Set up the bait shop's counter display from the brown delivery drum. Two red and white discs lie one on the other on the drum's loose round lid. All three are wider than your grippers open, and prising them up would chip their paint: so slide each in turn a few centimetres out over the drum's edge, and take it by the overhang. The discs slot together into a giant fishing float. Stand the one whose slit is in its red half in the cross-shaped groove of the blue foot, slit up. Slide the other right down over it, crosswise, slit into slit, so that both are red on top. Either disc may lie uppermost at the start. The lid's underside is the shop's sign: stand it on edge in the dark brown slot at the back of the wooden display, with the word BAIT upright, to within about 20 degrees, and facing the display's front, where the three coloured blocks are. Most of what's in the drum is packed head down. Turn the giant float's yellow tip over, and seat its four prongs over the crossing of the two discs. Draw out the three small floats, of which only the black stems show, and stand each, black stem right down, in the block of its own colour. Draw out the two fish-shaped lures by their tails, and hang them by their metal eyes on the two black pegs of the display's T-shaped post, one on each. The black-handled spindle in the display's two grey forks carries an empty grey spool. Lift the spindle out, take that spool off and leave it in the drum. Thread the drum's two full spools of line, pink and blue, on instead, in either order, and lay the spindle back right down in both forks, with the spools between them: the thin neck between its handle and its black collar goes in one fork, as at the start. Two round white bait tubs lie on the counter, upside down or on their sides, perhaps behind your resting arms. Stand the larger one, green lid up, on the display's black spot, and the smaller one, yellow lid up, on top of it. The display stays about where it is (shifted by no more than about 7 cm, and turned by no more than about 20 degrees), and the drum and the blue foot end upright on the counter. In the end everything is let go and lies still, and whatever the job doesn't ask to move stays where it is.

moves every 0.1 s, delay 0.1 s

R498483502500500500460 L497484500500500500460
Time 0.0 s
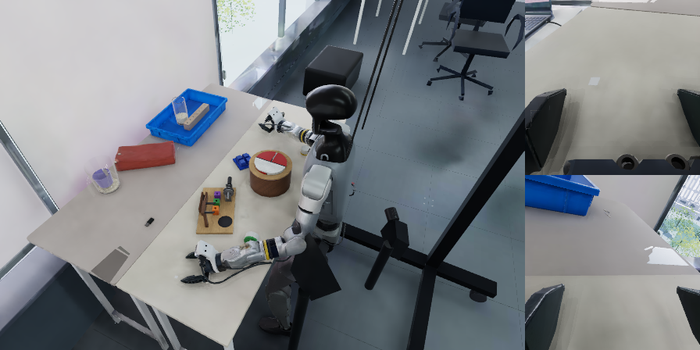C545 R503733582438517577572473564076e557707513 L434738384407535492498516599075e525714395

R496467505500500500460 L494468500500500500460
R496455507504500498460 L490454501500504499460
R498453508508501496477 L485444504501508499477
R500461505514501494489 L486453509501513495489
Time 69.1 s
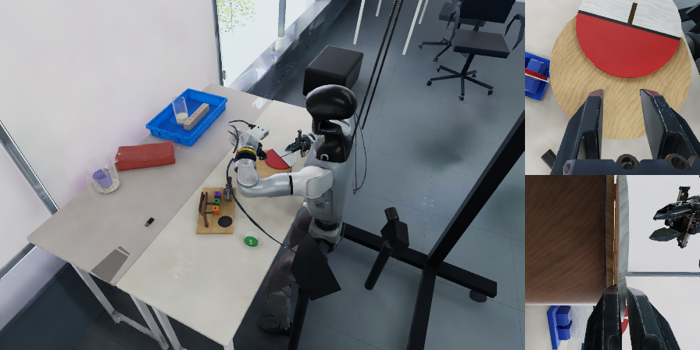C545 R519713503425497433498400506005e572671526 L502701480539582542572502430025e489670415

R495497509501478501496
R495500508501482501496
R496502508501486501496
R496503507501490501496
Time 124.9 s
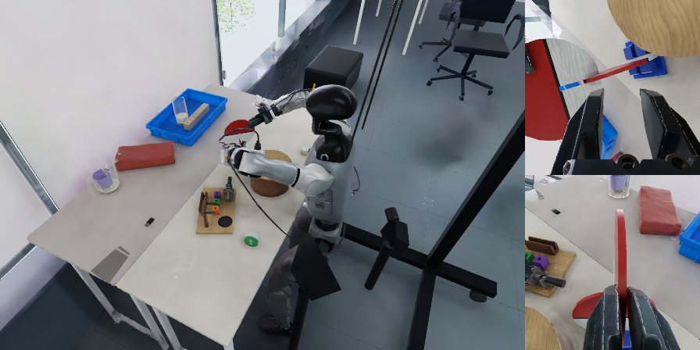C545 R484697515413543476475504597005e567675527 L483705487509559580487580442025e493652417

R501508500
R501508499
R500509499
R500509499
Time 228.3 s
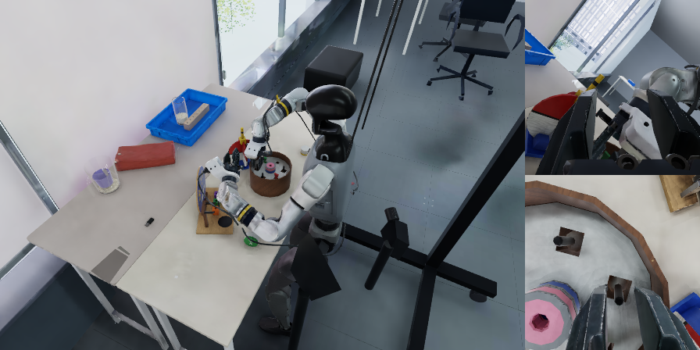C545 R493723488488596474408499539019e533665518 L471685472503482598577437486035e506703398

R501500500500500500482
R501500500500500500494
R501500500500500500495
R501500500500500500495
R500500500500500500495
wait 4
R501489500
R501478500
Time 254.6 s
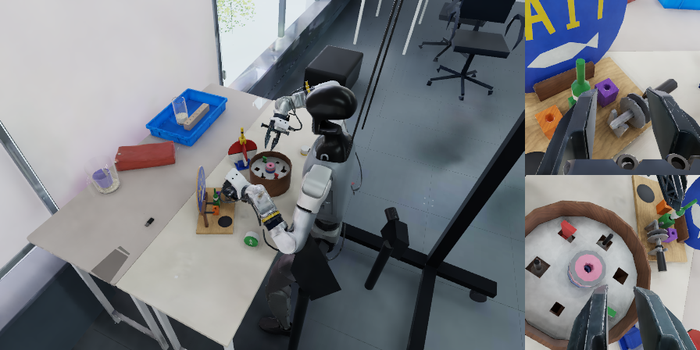C545 R503705493467571438407464508018e563662526 L464715457437546562563484576035e518709392

R508508494507493494500 L508485517512518488500
R508508494507493494500 L508485515512518488500
R508507495507493495500 L509484513513517488500
R508507495507493495500 L510484511514517488500
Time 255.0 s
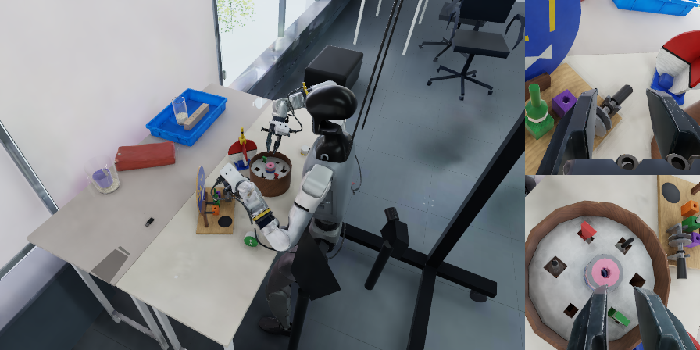C545 R506707490477577441405470498018e560663526 L467710463458544579574466558035e513706392

R509507496508493495500 L510482510515516489500
R508507496508493495500 L510482508515516489500
R508506497508493495500 L510482507515515489500
R509506498508493494500 L510482505516515489500
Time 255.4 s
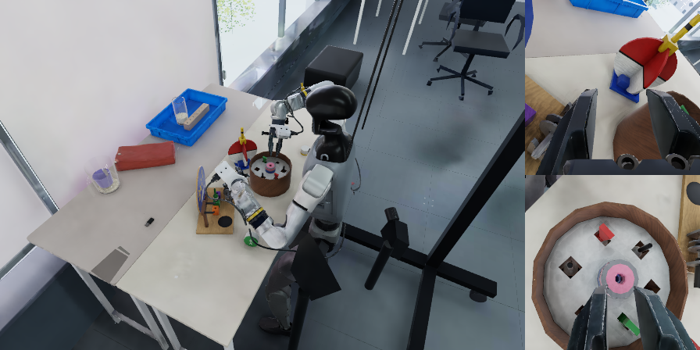C545 R508709488487583445404476487018e558662526 L471704467479533592577448536035e510704393

R509506499509493494500 L510482504517514489500
R508506499509493495500 L509483503518513489500
R508505500509493495500 L509484502518512489500
R508505500509494496500 L509485502519512489500
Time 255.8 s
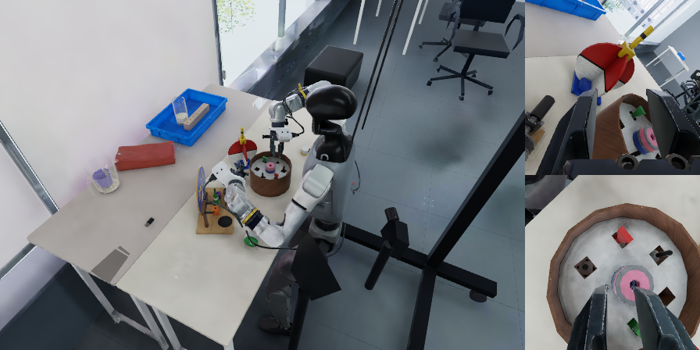C545 R511710487497588452404484477018e555662526 L474698468497515599573433512035e509703394

R508504501509494496500 L508486500519511490500
R508504501509494496500 L507488499519510490500
R507503502509494496500 L507490498519509490500
R507503502510494496500 L506491498520509490500
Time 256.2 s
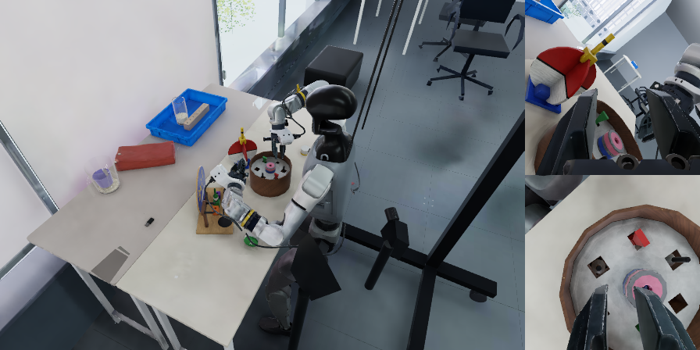C545 R513711487504592461405491469018e552661525 L477694468510492599564424487035e509705396

R507503502510494496500 L506494497520508491500
R507503502510494496500 L505496496520508490500
R504502503507497497500 L505497495521507491500
R502501503504498499500 L505498495520507490500
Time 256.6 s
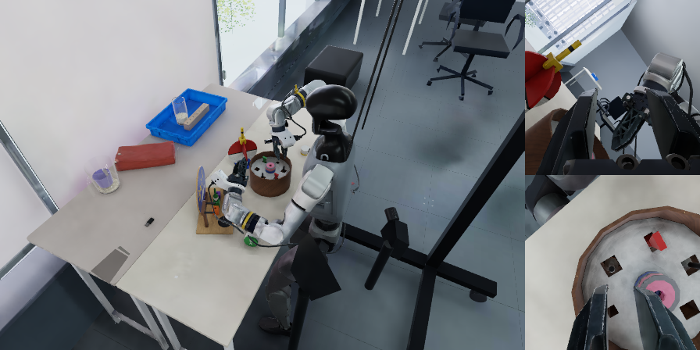C545 R515711487511595470407499463018e549661524 L480691467517463591551424459035e510708399

R500501503 L503499497513504494500
R500501502 L502500499506502497500
hold
hold
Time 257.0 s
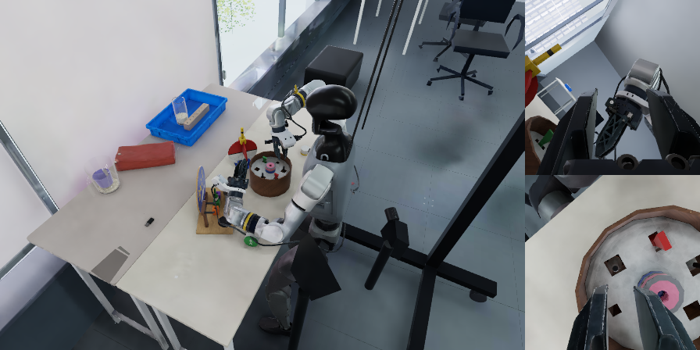C545 R516711487511595471407499462018e549660524 L480691466518455588547426453035e510709401

hold
hold
hold
hold
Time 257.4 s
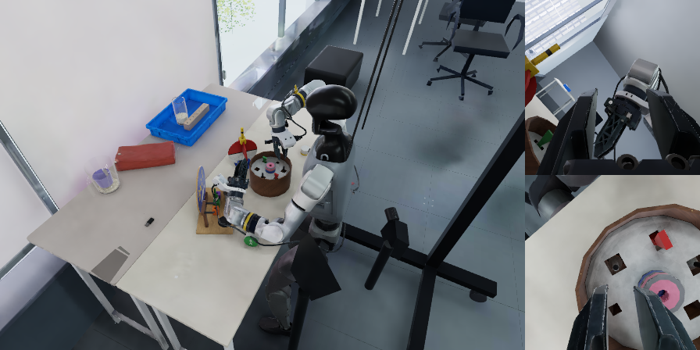C545 R516711487511595471407499462018e549660524 L480691466518455587547426452035e511709401

hold
hold
R501505500
R503510499
R504515497
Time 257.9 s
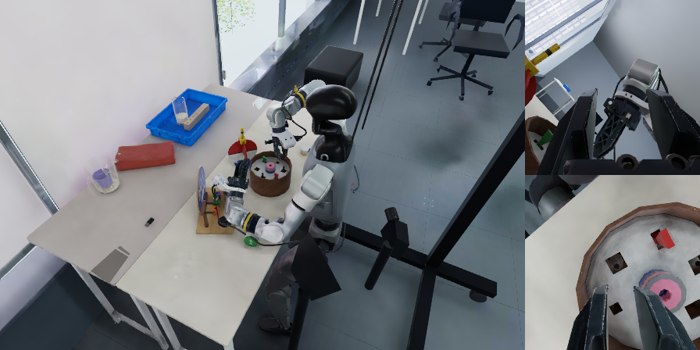C545 R516712487511595472408499462018e549661524 L480691466518455587547426452035e511709401

R504517496
R503517496
R502515496
R502513496
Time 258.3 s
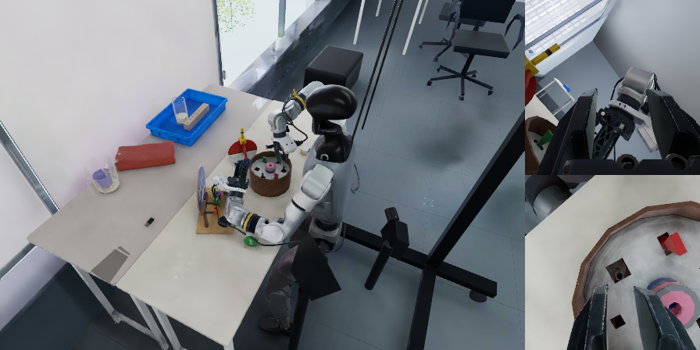C545 R517717486510595472407499462018e548662525 L480691466518455587547426452035e511709401

R502508497
R502507498
R502508497
R502510497
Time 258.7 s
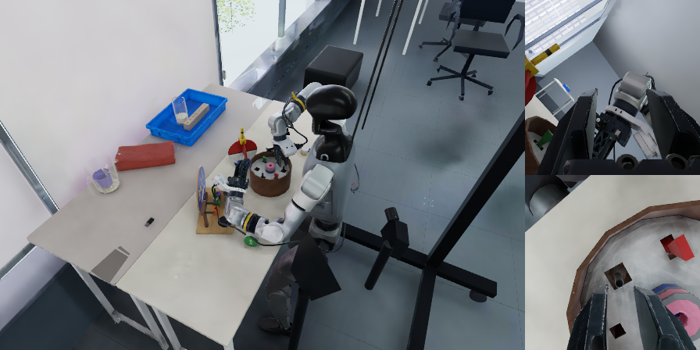C545 R517720485510595472407499462018e547664524 L480691466518455587547426452035e511709401

R502510497
R502507498
R502504498
R502503498
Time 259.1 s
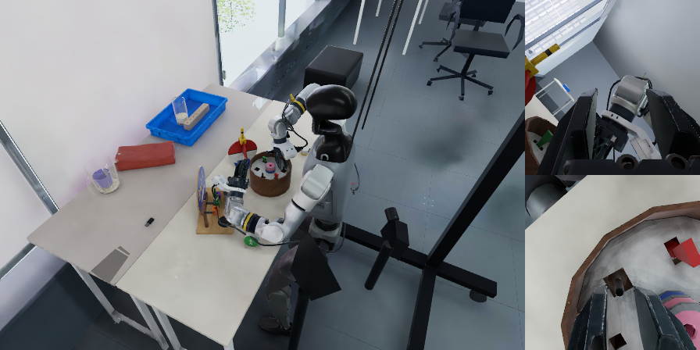C545 R517722485510596472407499462018e546665524 L480691466518455587547426452035e511709401

R502502499
R502502499
R502502499
R502502499
R502502499
R502502499
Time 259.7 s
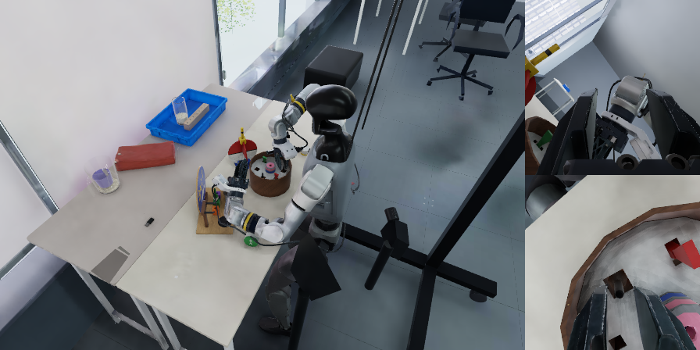C545 R517722485510595472407499462018e546665524 L480691466518455587547426452035e511709401

hold
hold
hold
R500500500500500500482
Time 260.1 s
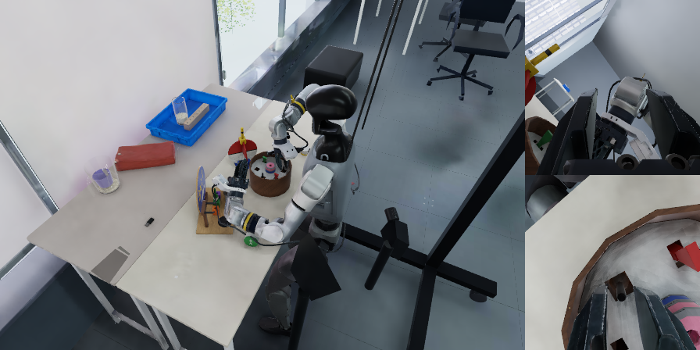C545 R518723485511595472407499462018e546665524 L480691466518455587547426452035e511709401

R500500500500500500482
R500500500500500500494
R500500500500500500495
R500500500500500500495
R500500500500500500495
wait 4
R500489500
R500478500
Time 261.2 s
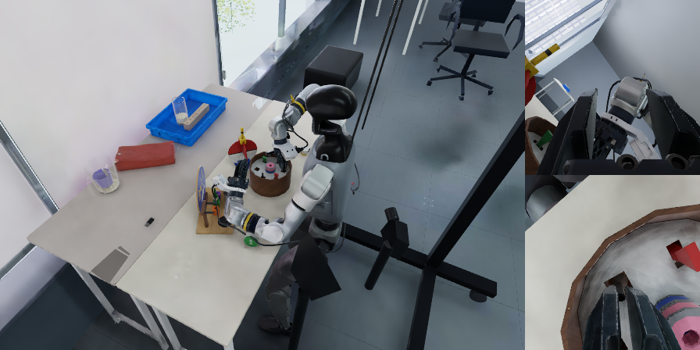C545 R517721485510596472407499462006e547663524 L480691466518455587547426452035e511709401

R500465500
R500459500
R500468499
R497468500497502503495
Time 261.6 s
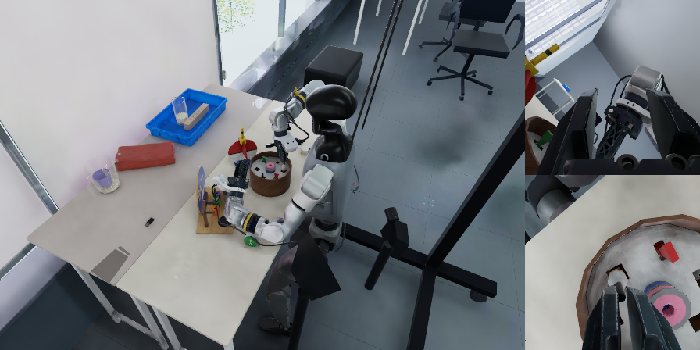C545 R517710485510596473408499461006e549660524 L480691466518455587547426452035e511709401

R493465503496503506495
R493470503496503506495
R489472504494502511495
R485472508493503516495
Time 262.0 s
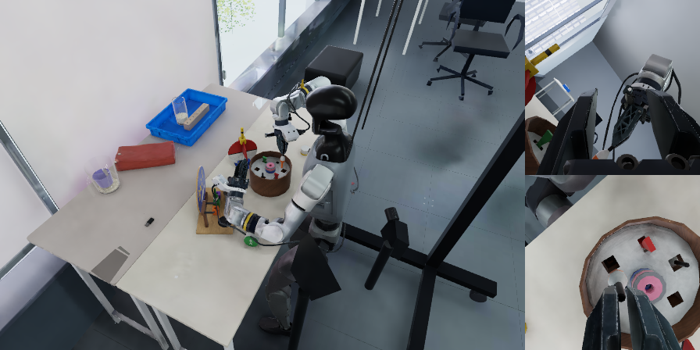C545 R515701486503595469407491464006e554657524 L480691466518455587547426452035e511709401

R480467510492503522495
R479467508493502523495
R478468507494501524495
R478470507495500524495
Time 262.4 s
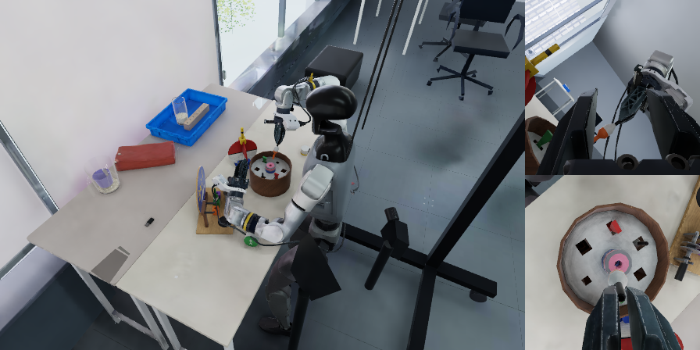C545 R508690490475589462412463470006e562656525 L480691466518455587547426452035e511709401

R478473507496499525495
R479476508497498525495
R480479507499497524495
R481480507500497524495
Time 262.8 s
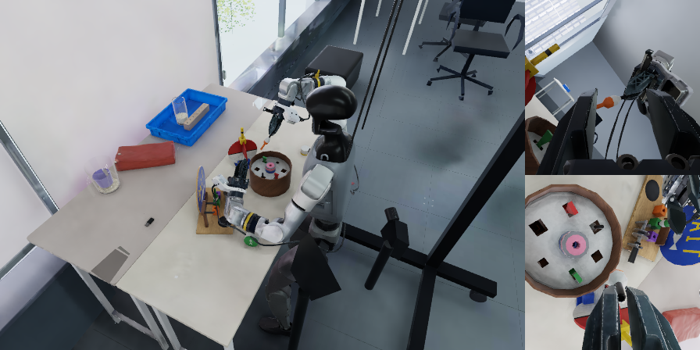C545 R502683492455579458425442470006e566656524 L480691466518455587547426452035e511709401

R481483506501496524495
R482485507501496524495
R483488506501495524495
R484489506501495524495
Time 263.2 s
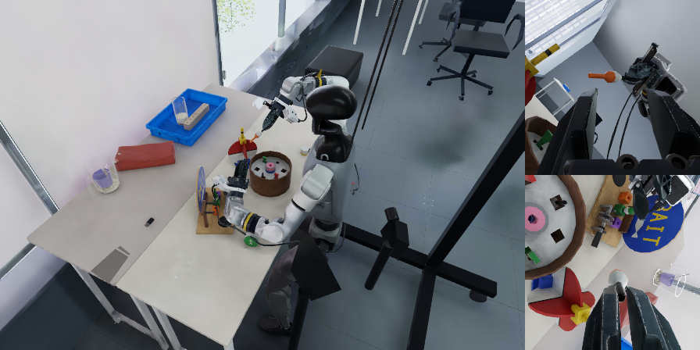C545 R496678494435562456448422465006e569657524 L480691466518455587547426452035e511709401

R485492505502494524495
R486494506503494523495
R487496506503494522495 L497496514501499501500
R488497506502495521495 L494492528502497501500
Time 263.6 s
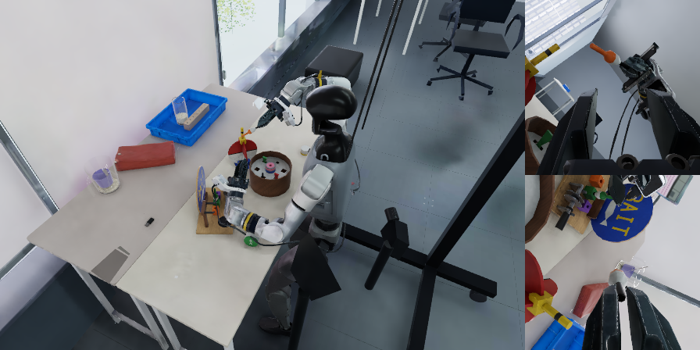C545 R491676495425545451474412460006e570658524 L480690469517453587547427451035e510710404

R491497505502496516495 L493492529502497501500
R492498506502496515495 L492493531501496501500
R491499506502496517495 L492493534500496502500
R492500506501497514495 L494493531500497502500
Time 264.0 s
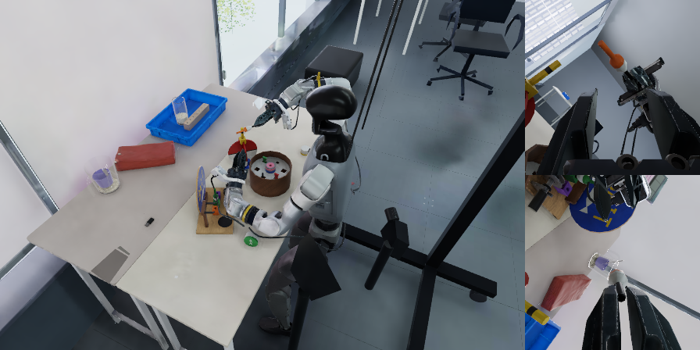C545 R489676495421533448491410457006e570658524 L478687478514451586549428450035e508710410

R492500506502497515495 L493494530500496502500
R493499505502497515495 L494494530500496502500
R493501506502497514495 L494493530501497502500
R494498505501498511495 L496496521500498502500
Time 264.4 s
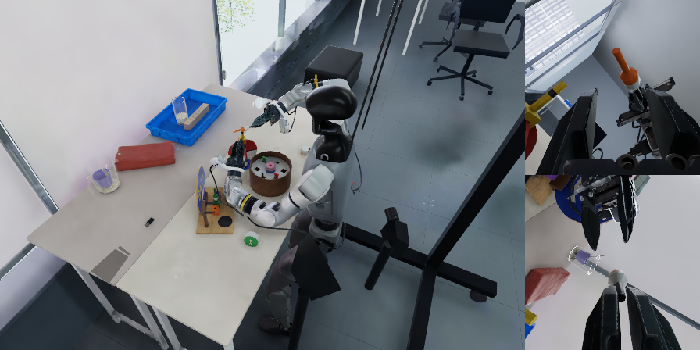C545 R487677496419521445507411456006e569660525 L475684488511449585552430451035e506709418

R493500505502497514495 L499499512
R491502508502497518495 L501500505
R491504508503496521495 L502499503
R491502509503497520495 L502498503
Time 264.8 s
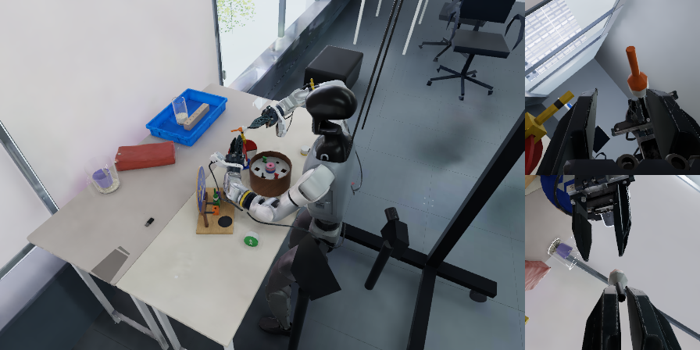C545 R485679497420508440525414456006e566662526 L474685490510449586553429452035e506708421

R493501508503498517495 L503497503
R494501508503498515495 L503497503
R495501508503498514495 L503497503
R494501508503498514495 L503498503
